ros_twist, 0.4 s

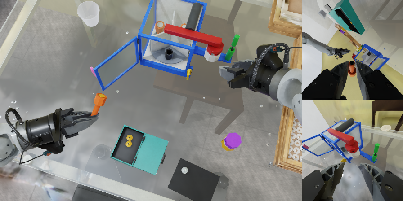R 500 -134 156, 42 64 -64, 67 -70 -26, 41. L 285 168 108, 58 -82 -3, 63 47 -62, 14. Camera 123 -42 834, 32 10 -94, 30 -95 0

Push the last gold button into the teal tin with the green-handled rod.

right_twist: {linear: {x: 0.136, y: -0.040, z: -0.024}, angular: {x: -0.05, y: -0.39, z: -0.05}}
right_gripper: {position: 0.042}
left_twist: {linear: {x: 0.000, y: 0.000, z: 0.000}, angular: {x: 0.00, y: 0.00, z: 0.00}}
left_gripper: {position: 0.000}
